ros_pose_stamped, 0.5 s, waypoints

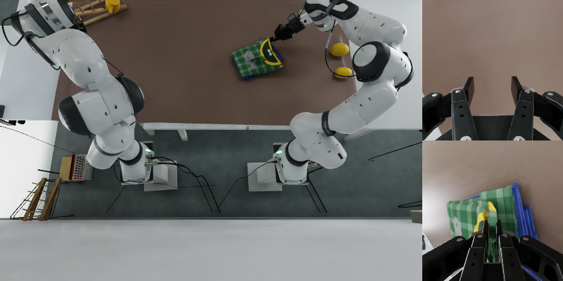R 589 -309 67, -11 70 -71, 15 -69 -70, 12. L 411 577 230, -1 0 -100, 98 -21 -1, 51. Camera -237 15 1139, 25 0 -97, 1 -100 0
right_pose: {position: {x: 0.5891, y: -0.3090, z: 0.0670}, orientation: {x: -0.920, y: -0.093, z: 0.021, w: 0.380}}
right_gripper: {position: 0.0118}
left_pose: {position: {x: 0.4106, y: 0.5765, z: 0.2304}, orientation: {x: -0.778, y: -0.628, z: 0.001, w: 0.003}}
left_gripper: {position: 0.0506}

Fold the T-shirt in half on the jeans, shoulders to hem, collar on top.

right_pose: {position: {x: 0.5677, y: -0.2888, z: 0.1247}, orientation: {x: -0.919, y: -0.096, z: 0.020, w: 0.383}}
right_gripper: {position: 0.0001}
left_pose: {position: {x: 0.4105, y: 0.5773, z: 0.2302}, orientation: {x: -0.777, y: -0.629, z: 0.005, w: 0.008}}
left_gripper: {position: 0.0510}
